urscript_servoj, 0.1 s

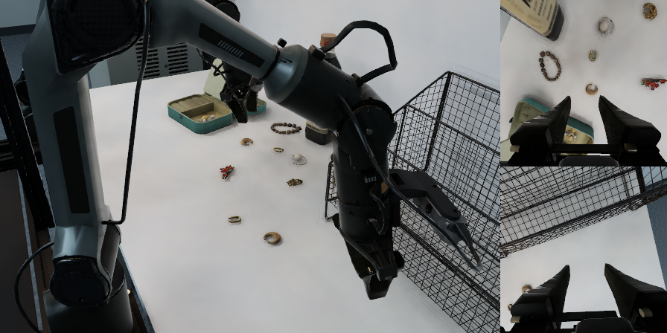R joints -20 95 -59 0 46 -1, 315 -411 89, 17 -6 -98, -34 -94 0, 59. L joints -24 117 -87 -4 52 30, 404 109 74, 17 -8 -98, -79 -61 -9, 45. Camera -8 -715 507, 38 76 -53, 89 -45 0
servoj([-0.3543, 1.6591, -1.0216, -0.0033, 0.8014, -0.0180]) # right
rq_move(105) # right
servoj([-0.4253, 2.0357, -1.5192, -0.0717, 0.9114, 0.5312]) # left
rq_move(140) # left

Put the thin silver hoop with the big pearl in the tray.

rq_move(103) # right
servoj([-0.4875, 2.1182, -1.6322, -0.0730, 0.8743, 0.3734]) # left
rq_move(124) # left
